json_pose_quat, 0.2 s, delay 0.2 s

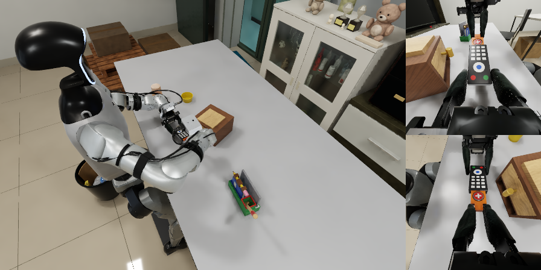R 269 -59 86, -4 67 -74, 100 8 2, 13. L 261 44 53, 10 -97 -23, -100 -9 -4, 38. Camera 63 -555 719, 31 59 -74, 89 -46 0
{"right": {"position": [0.269, -0.059, 0.086], "rotation": [0.259, -0.628, -0.689, -0.252], "gripper": 0.013}, "left": {"position": [0.261, 0.044, 0.053], "rotation": [0.407, 0.569, -0.538, 0.470], "gripper": 0.038}}

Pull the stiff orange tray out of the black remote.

{"right": {"position": [0.269, -0.063, 0.086], "rotation": [0.262, -0.629, -0.687, -0.251], "gripper": 0.000}, "left": {"position": [0.261, 0.044, 0.052], "rotation": [0.408, 0.570, -0.538, 0.469], "gripper": 0.000}}
